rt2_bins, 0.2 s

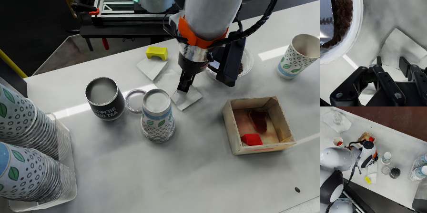R 416 86 27, -6 -6 -100, 94 -35 -3, 35. Camera 745 21 532, -46 -1 -89, 0 100 -2

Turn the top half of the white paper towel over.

0 128 128 126 128 128 128 149
